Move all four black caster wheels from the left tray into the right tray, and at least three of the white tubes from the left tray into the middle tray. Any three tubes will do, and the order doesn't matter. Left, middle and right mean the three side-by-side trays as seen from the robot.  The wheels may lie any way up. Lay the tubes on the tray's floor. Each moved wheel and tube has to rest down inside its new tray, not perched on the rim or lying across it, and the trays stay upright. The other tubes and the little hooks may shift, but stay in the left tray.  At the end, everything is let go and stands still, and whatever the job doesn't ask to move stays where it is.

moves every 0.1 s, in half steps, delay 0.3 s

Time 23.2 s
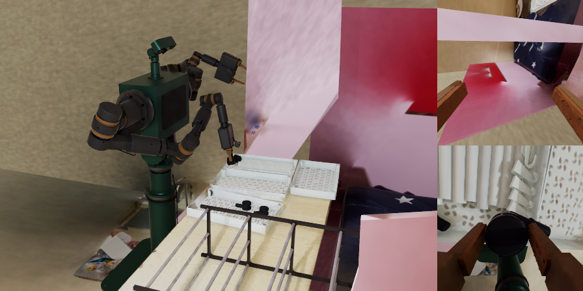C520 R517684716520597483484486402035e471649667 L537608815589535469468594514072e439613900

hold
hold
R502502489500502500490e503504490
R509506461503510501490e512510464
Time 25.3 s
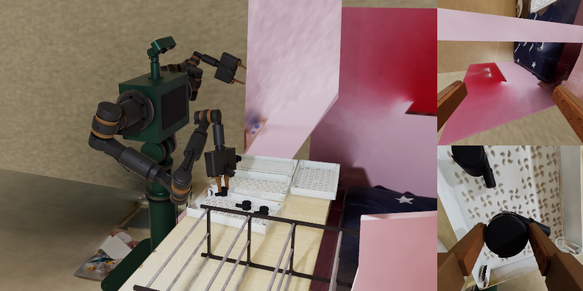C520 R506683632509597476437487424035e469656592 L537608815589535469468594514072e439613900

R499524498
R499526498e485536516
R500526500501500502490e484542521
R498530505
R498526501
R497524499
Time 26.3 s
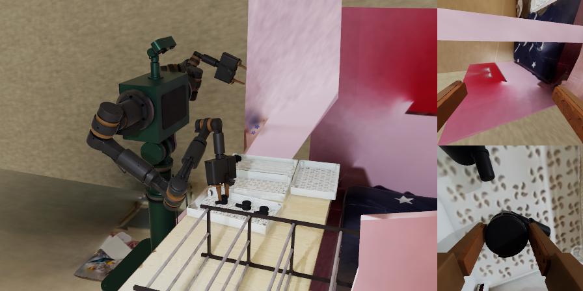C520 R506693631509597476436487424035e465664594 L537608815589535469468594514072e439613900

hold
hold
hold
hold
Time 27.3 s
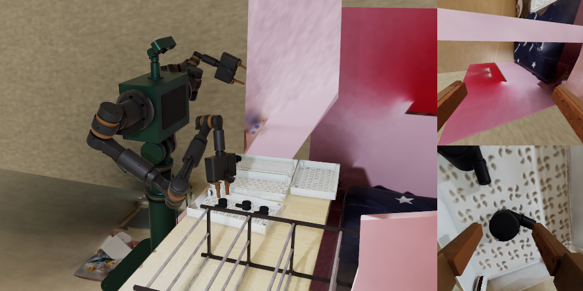C520 R506687632508597476436487424044e467664598 L537608815589535469468594514072e439613900

R500490517
R499500498
hold
hold
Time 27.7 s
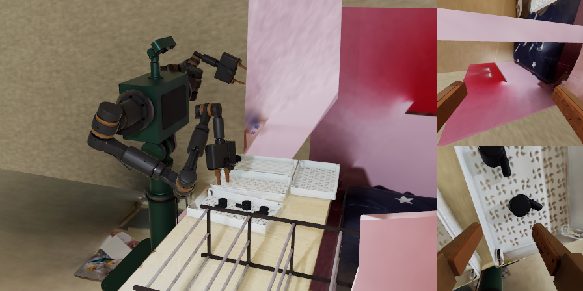C520 R506679640509597477437487424044e472660607 L537608815589535469468594514072e439613900

hold
R505502515e503498509
R521508558504498499500e514492533
R536516612508496497500e524486566
R545522660511496494500e528478596
R547524696512496492500e526468620
R543524714510496488500e520460637
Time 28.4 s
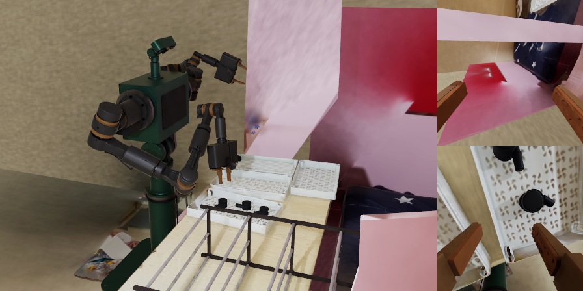C520 R509681648509597479437489423044e474659612 L537608815589535469468594514072e439613900

R534520724509496484500e508454648
R523514719510494480500e494450649
R516506705508494476500e480452639
R510498681508494476500e471454627
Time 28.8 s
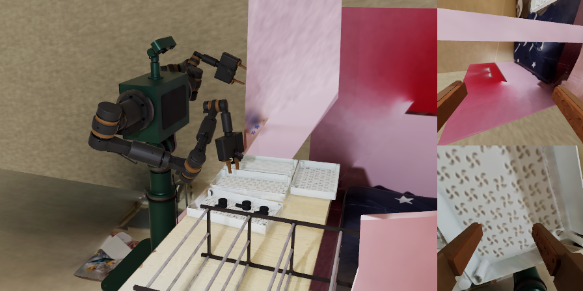C520 R519686691517598488438501422044e478652637 L537608815589535469468594514072e439613900

R505490649506496476500e468460605
R501488610506496481500e471468578
R498492565504498488500e480482545
R497496522e492492518
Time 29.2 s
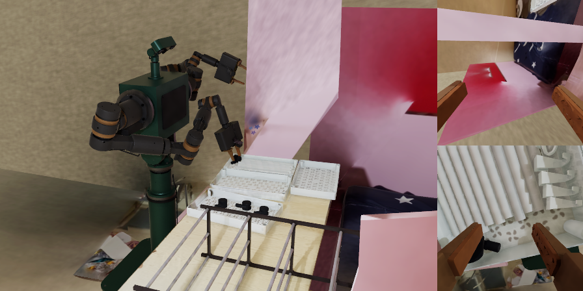C520 R523687732534594496442517420044e475643663 L537608815589535469468594514072e439613900

hold
hold
hold
hold
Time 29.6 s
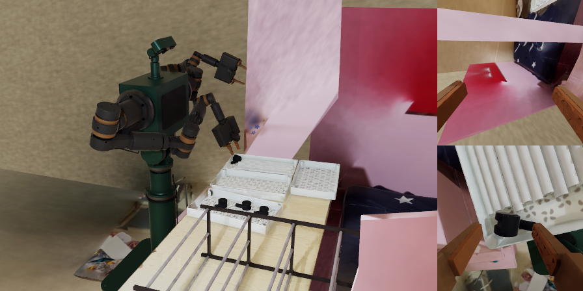C520 R522686744541591499445523420044e471639673 L537608815589535469468594514072e439613900

R504512501493498498500
R507524502487496494500
R505518502490498495500
R501506502e486512514 Le500500500
R503512501492498496500e483512517
R499514503495498498500e493498509 Le500500500
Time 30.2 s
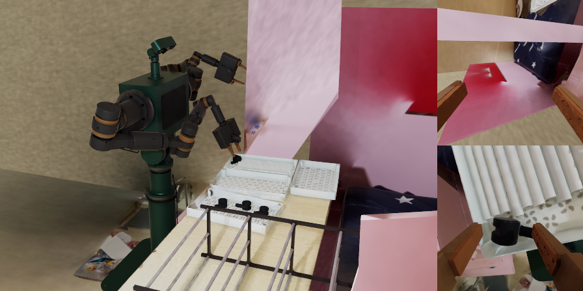C520 R524689743543590494446521419044e470639675 L537608815589535469468594514072e439613900

Re506488498 Le500500500
R504510501492498496500
R506512500490498497500
R508514497
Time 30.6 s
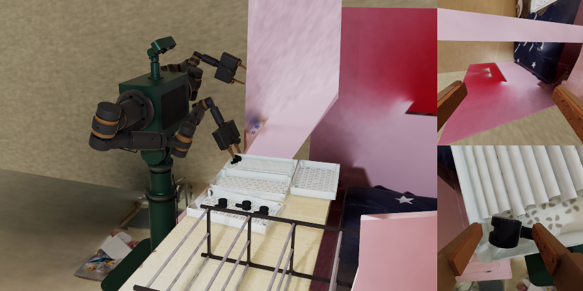C520 R523691744545589492448518417044e467640678 L537608815589535469468594514072e439613900

R509518497
R509522497
R509522497
R508512497500500500479
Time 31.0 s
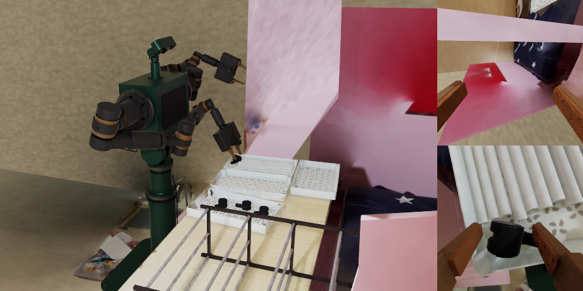C520 R525693744546588489448516416044e467639679 L537608815589535469468594514072e439613900

R502504499500500500479
R500500500500500500488
R500500500500500500489
R500500500500500500489
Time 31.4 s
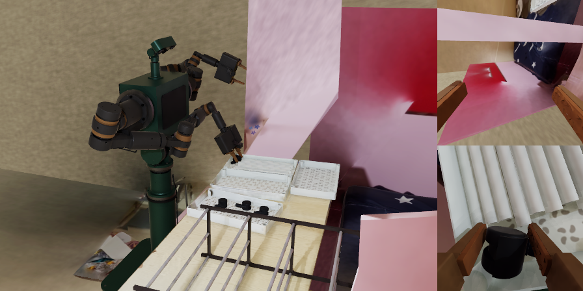C520 R527696744546588489448516416036e466640680 L537608815589535469468594514072e439613900

R500500500500500500489
R500476500
R500450500
R507424472
R512410445
R513446459
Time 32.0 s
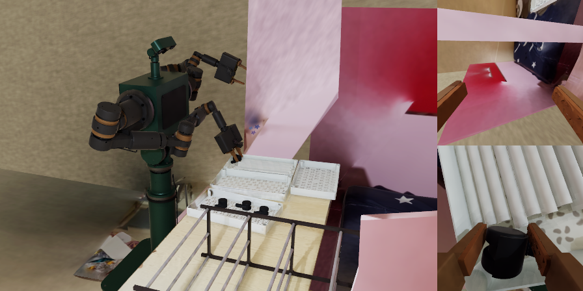C520 R527694743546588488447516416035e467639679 L537608815589535469468594514072e439613900

R504486492e502508493
Re495510504
hold
hold
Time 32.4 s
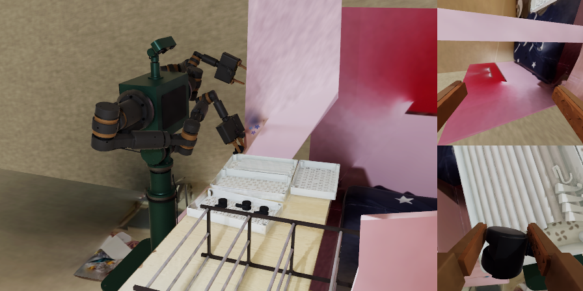C520 R529680736546588488448516416035e472636673 L537608815589535469468594514072e439613900

hold
R505502483500504500490e505506490
R514510440501518504490e518514462
R523518381503536508490e531524427
R530520323503554509490e538534393
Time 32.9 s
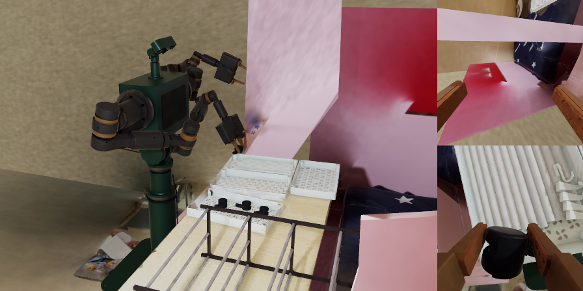C520 R528680736546588488448516416035e473637671 L537608815589535469468594514072e439613900

R525520281504566511490e536542364
R513516251503574508490e526546342
R493508233499578504490e511546328
R470500228498578501490e492544324
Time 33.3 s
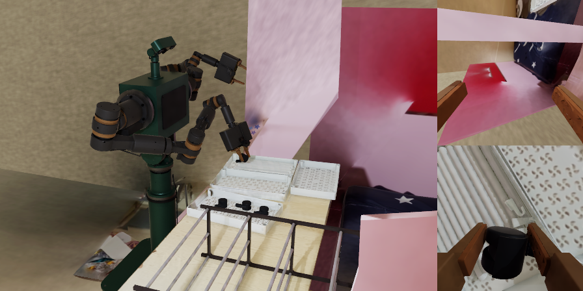C520 R533683707536590477424514437035e478642655 L537608815589535469468594514072e439613900

R451492239495576498490e473538331
R439486265492568494490e463530350
R434482305492558494490e457522375
R441484353492544494490e462514407
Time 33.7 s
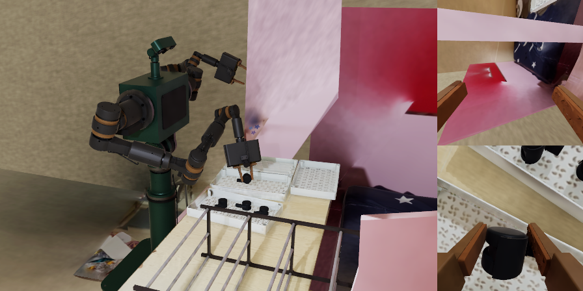C520 R529684651515591461401512489035e479651622 L537608815589535469468594514072e439613900

R463490415494526496490e474508446
R487496469497510499490e491504480
R498500494
hold
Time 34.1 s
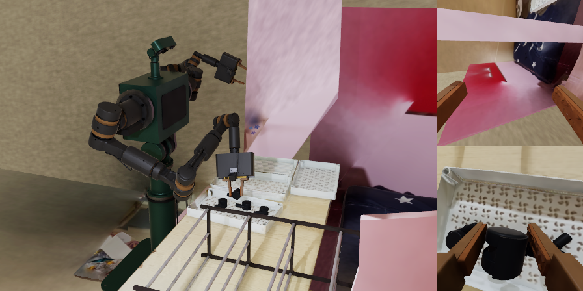C520 R517681614502588452405516526035e472655598 L537608815589535469468594514072e439613900

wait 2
R499512498
R500524500
R500524500
R499524498e487528511
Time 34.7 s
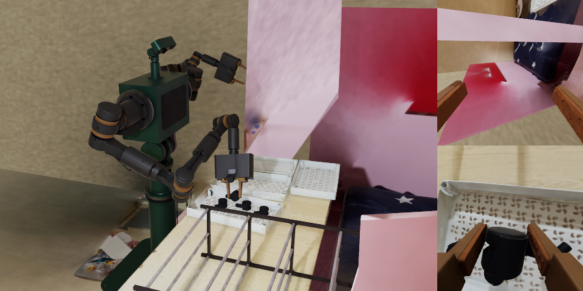C520 R516681612501588452406517528035e471656596 L537608815589535469468594514072e439613900

R499526498e486534514
R497528503
R498526501
R500526500
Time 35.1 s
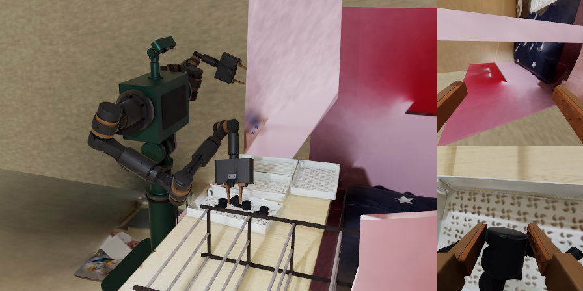C520 R516686611501587451406517529035e469659596 L537608815589535469468594514072e439613900

R500524500
R497526499e486526509
R497528499e483528512
R499518503503500501514
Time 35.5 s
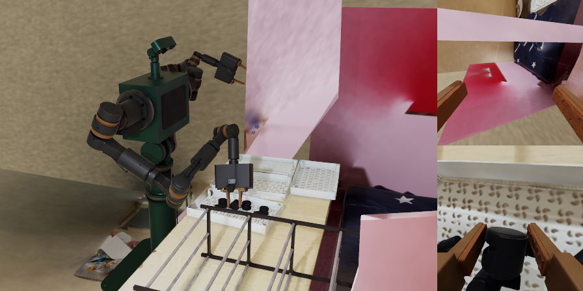C520 R516691612501588452406517529035e467663598 L537608815589535469468594514072e439613900

R500504500503500501512
R500500500500500500506
hold
hold
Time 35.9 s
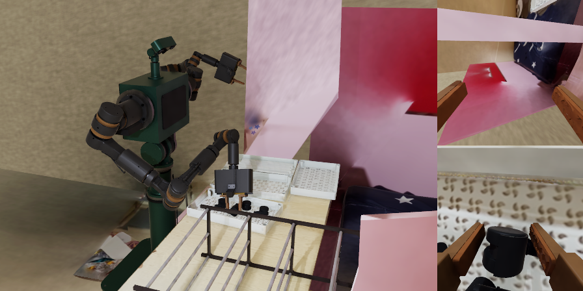C520 R516695611501588452406517529043e465667598 L537608815589535469468594514072e439613900

hold
R500470500
R500440500
R501428533499498498478
R500428566500498500478
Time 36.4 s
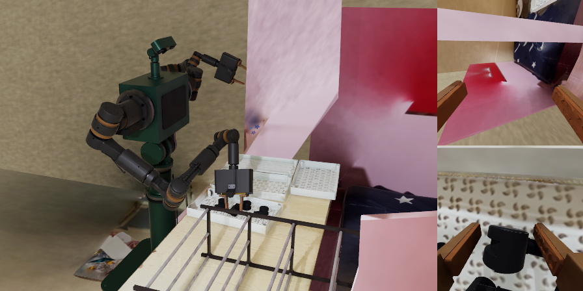C520 R516694611500588452406516529046e466666599 L537608815589535469468594514072e439613900

R502460548502500499486
R503490514e505502520
Re496508508
hold
